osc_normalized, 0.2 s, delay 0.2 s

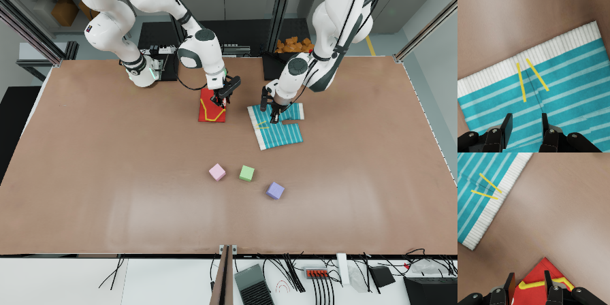R 276 -3 143, 16 18 -97, 72 -70 -2, 40. L 338 250 96, 1 -4 -100, -99 17 -1, 39. Camera 824 29 937, -33 -2 -94, 0 100 -2

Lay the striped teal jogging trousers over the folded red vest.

[-0.090, 0.193, -0.125, -0.034, 0.060, -0.216, 0.09, 0.199, -0.090, -0.043, -0.005, 0.012, -0.468, 0.11]
